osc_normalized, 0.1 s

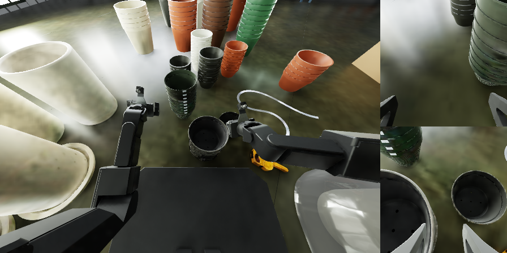R 493 -173 326, 69 15 -71, 22 -97 2, 41. L 612 263 330, 85 7 -52, 0 -99 -14, 99. Base. Camera 218 24 768, 50 1 -86, 1 -100 -1

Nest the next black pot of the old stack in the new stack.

[-0.012, 0.011, -0.004, 0.000, 0.000, 0.000, 0.15, 0.000, 0.000, 0.000, 0.000, 0.000, 0.000, -0.98, 0.000, 0.000, 0.000]
